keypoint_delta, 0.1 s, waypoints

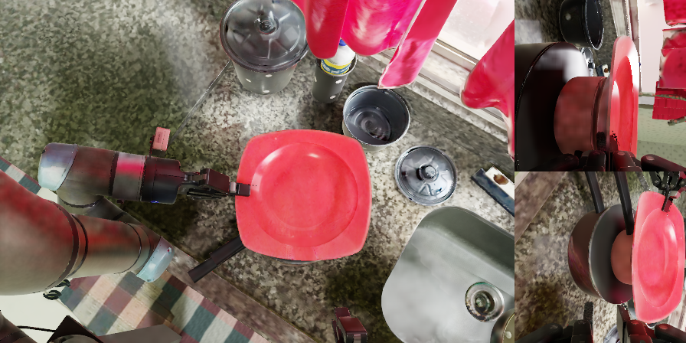R 128 725 -21, -2 70 71, -2 -71 70, 24. L -26 770 195, 96 29 -5, 28 -96 -1, 4. Camera 1108, 0 96 29, 100 0 0

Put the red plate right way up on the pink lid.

R500500500500497503500503496 L487499501506479499493522500
